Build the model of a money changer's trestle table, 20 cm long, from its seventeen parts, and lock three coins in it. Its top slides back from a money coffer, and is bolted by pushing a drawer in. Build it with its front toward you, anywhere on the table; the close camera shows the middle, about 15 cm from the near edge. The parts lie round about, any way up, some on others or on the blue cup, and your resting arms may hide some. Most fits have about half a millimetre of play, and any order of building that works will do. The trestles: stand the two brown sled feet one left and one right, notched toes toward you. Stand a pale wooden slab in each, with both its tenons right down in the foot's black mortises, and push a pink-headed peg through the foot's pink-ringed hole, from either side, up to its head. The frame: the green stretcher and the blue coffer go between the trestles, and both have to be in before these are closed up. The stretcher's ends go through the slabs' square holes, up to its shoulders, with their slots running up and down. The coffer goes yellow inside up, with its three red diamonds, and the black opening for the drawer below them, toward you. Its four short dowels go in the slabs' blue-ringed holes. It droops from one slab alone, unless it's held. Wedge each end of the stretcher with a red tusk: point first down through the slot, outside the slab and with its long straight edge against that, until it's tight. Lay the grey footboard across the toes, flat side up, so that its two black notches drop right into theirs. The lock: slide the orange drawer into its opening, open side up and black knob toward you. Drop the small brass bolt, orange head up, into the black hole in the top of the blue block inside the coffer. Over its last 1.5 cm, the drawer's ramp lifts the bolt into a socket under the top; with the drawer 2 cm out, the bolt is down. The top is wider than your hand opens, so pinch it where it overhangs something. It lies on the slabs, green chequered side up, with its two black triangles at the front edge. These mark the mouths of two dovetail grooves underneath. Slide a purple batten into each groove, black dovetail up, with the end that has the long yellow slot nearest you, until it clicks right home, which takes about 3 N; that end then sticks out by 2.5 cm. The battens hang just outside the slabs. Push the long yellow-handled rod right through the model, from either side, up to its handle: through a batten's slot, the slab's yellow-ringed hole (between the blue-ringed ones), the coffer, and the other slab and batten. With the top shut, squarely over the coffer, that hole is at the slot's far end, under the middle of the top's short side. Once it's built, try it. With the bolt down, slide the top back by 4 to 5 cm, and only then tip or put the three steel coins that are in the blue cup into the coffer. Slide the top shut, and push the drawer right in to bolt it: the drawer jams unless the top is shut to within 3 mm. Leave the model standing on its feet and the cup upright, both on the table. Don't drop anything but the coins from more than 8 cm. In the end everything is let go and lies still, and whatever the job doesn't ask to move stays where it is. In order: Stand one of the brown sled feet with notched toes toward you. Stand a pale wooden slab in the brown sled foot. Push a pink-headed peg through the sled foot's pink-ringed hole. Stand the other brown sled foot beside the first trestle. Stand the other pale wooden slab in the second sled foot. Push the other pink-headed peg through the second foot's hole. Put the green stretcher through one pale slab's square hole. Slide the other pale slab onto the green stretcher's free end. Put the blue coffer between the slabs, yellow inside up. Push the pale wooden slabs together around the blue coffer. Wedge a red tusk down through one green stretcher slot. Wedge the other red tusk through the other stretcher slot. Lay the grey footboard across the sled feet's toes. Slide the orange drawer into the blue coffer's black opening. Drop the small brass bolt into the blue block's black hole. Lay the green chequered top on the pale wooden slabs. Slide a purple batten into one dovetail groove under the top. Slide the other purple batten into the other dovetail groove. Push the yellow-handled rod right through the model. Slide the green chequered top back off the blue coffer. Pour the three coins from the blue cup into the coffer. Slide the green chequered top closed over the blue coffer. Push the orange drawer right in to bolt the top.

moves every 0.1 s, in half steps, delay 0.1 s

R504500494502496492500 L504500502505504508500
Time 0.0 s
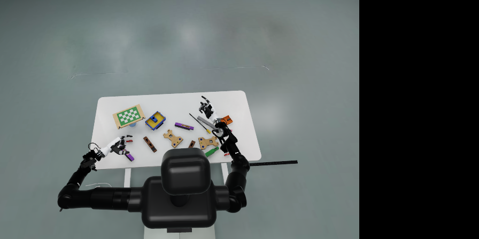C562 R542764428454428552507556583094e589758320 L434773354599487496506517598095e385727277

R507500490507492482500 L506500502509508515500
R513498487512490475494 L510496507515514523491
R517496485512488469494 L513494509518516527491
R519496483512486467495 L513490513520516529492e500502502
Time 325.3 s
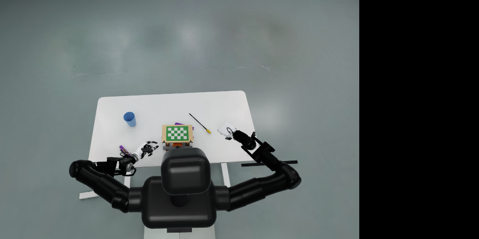C562 R577784372486599489442501582029e621709294 L470791362592493538473558577039e393722306

L466498506526512526506
L468500506526514526505
L470500506526514526506
L467500508526514526505e491498483
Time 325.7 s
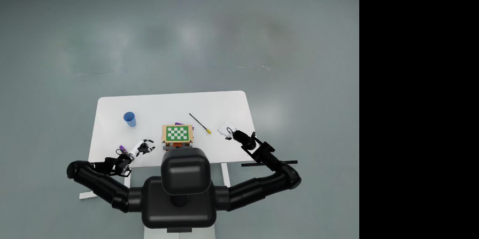C562 R577784372486599489442501582029e621709294 L464791361596504527474537589043e392720304

L470502506524514526505e491498481
L464512502522512527500
L468512502522514527500
L469506508522514525500
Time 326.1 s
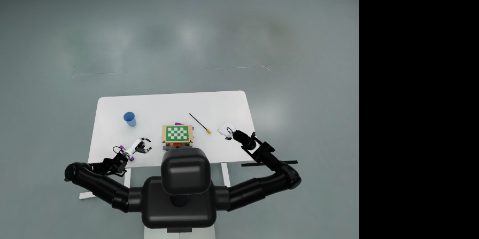C562 R577784372486599489442501582029e621709294 L459793361597518517480516597045e391719302

L469506508522516525500
L469508508524516528500e495502488
L469510510524516528500e493506486
L464520502518514527500
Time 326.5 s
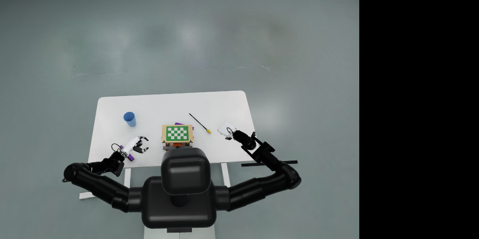C562 R577784372486599489442501582029e621709294 L455794362594534508493496600045e391719301

L466518504518516527500
L467514508520518527500
L469514510520518527496
L469516508520518527500e495510490
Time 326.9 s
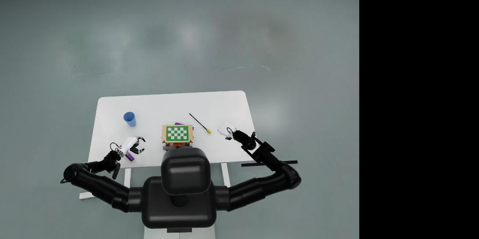C562 R577784372486599489442501582029e621709294 L449799362586551502508483598045e390719301

L469516510520520527500e493512486
L458530499514516529500
L460528504514516529500
L463522510516518527500
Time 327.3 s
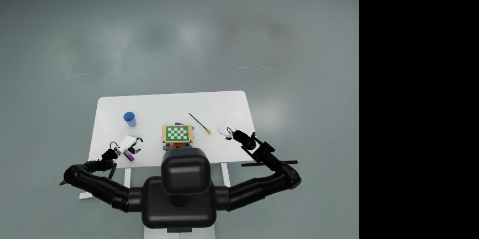C562 R577784372486599489442501582030e621709294 L442803362574568497527474593045e390721300

L463520512516520527494
L463520510516522529494e497512492
L461520512514522529495e495514488
L448532501510516531500
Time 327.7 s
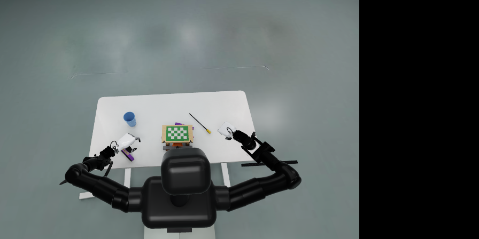C562 R577784372486599489442501582030e621709294 L435807364558582495548471583040e390722301

L450530503510518531500
L455522509512520529500
L453518513512522529500
L451518513510522531500e500514496
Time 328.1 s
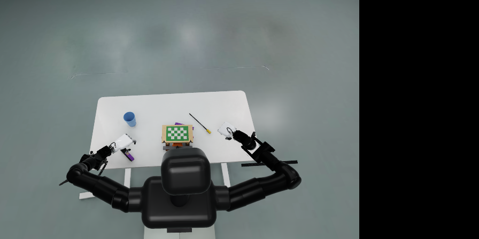C562 R577784372486599489442501582030e621709294 L425814364537593494565478572039e391723301

L447518515510520531500e498516494
L442528500504516528500
L464516500503512518500
L474506506503510514500
